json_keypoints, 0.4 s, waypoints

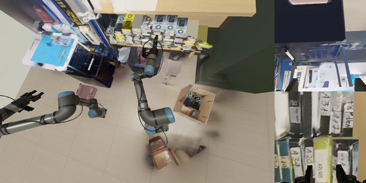R 826 -263 615, 100 1 1, -1 0 100, 40. L 155 755 577, 83 1 -56, 1 100 3, 87. Camera 244 -306 1184, 17 17 -97, 23 -97 -13
{"right": {"points": [705.5, -263.3, 614.4, 825.7, -262.8, 584.9, 825.4, -262.6, 645.3]}, "left": {"points": [55.3, 753.9, 644.2, 155.5, 808.2, 578.7, 154.2, 701.2, 575.6]}}

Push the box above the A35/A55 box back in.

{"right": {"points": [710.6, -263.1, 613.0, 830.8, -262.6, 583.4, 830.5, -262.3, 643.5]}}
